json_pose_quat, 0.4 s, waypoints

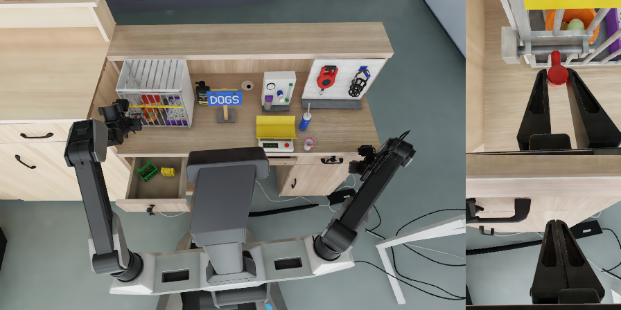R 336 -585 -41, 71 -7 -70, -9 -100 0, 0. L 553 344 114, 76 -10 -65, -12 -99 0, 16. Camera -109 -16 997, 46 -3 -89, -10 -100 -2
{"right": {"position": [0.336, -0.585, -0.041], "rotation": [0.018, 0.921, -0.044, 0.386], "gripper": 0.000}, "left": {"position": [0.553, 0.344, 0.114], "rotation": [0.028, 0.906, -0.055, 0.420], "gripper": 0.016}}

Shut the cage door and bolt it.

{"left": {"position": [0.556, 0.357, 0.115], "rotation": [0.029, 0.904, -0.054, 0.423], "gripper": 0.000}}
